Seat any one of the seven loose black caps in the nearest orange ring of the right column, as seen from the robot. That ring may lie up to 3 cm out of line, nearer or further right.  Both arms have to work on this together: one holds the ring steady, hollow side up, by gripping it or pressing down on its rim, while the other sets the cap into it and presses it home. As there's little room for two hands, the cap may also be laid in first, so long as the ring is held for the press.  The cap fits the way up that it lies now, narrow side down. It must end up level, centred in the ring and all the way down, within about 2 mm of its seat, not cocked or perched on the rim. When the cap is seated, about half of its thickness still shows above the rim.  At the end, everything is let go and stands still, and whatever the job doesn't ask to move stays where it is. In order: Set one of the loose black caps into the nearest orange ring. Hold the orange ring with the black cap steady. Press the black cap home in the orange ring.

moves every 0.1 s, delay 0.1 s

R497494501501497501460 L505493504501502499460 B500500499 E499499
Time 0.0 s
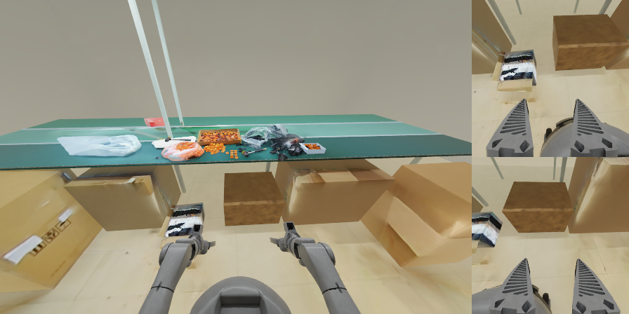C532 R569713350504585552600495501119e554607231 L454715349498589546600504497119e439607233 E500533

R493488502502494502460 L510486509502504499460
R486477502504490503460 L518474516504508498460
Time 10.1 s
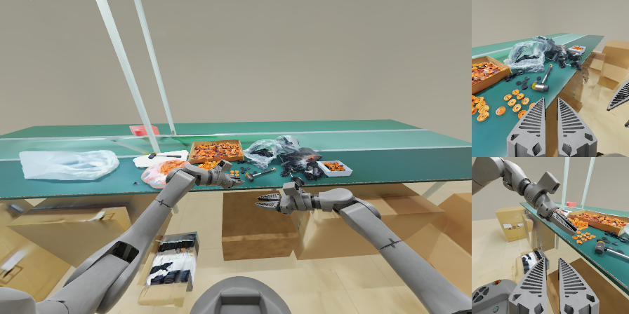C533 R529642364419546537541498591032e599599246 L511636399560559555565504424030e419591279 E500533

B522502500
B522502500
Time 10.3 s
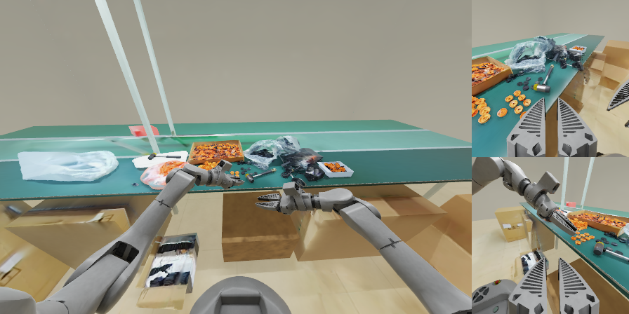C534 R529643360420546538542498591032e599600242 L511637395560559554565504424030e419592276 E500533

B522502500
B522502500
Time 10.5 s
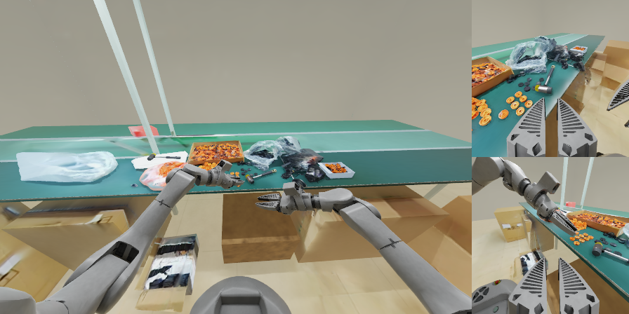C532 R530639359419546537541498591032e600597242 L512633395560559555565504424030e420588275 E500533

B522502500
B522502500
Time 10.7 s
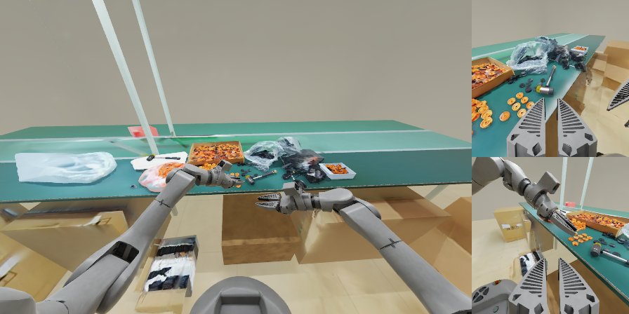C533 R529647358419546537541498591032e600604241 L511641394559559555566504425030e420596273 E500533

B521502500
B521502500
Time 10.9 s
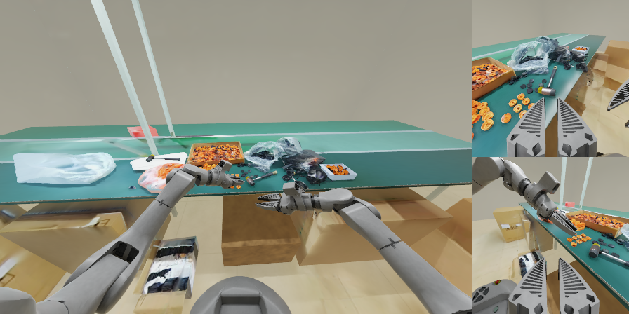C533 R527642363419546538541498591032e598600245 L510637398560559554565504424030e418591279 E500533

B521502500
B522502500
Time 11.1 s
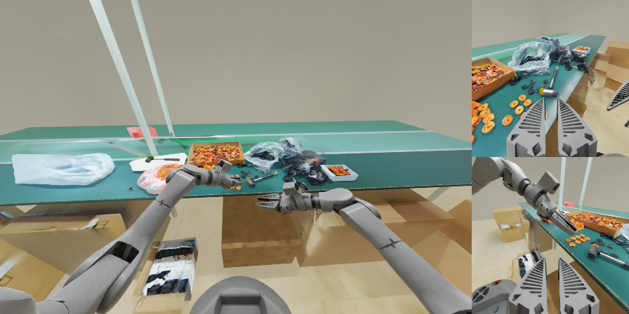C533 R527643363419546537541498591032e599601247 L510637399559559555566504425030e419592278 E500533

B522502500
B522502500
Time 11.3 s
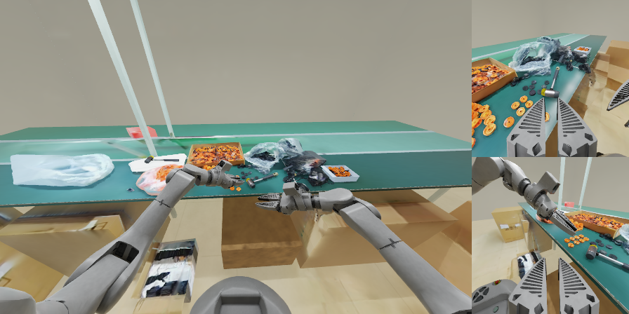C533 R529645362419546537541498591032e600602246 L512639398560559555565504424030e420594278 E500533

B522502500
B522502500
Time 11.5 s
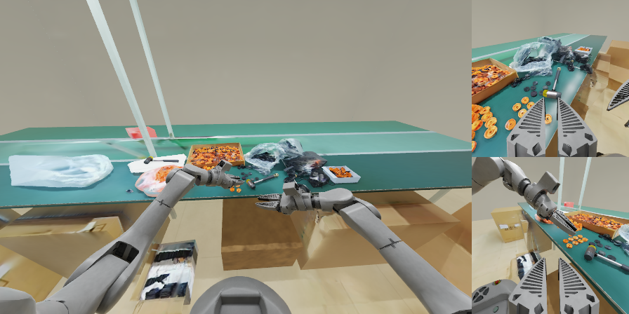C533 R528644361420546538541498591032e598602244 L511638397560559554565504424030e419593277 E500533

B522502500
B522502500
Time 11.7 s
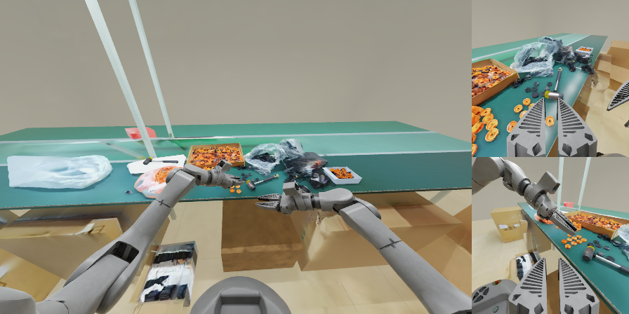C534 R526647359420546538542498591032e597605242 L509641395560559554565504424030e417596276 E500533

B521502500
B521502500
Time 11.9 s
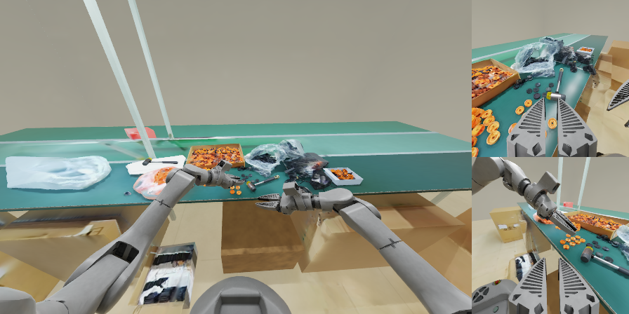C533 R527645358419546537541498591032e598603241 L510639393560559555565504424030e418594273 E500533

B521502500
B522502500
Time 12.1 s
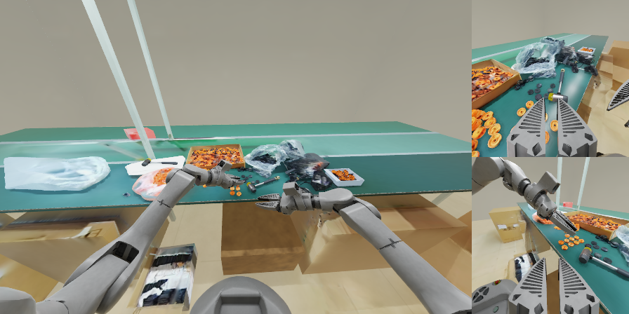C532 R528641363419546537540498591032e600599246 L510635398559559555566504425030e420590278 E500533

B522502500
B522502500
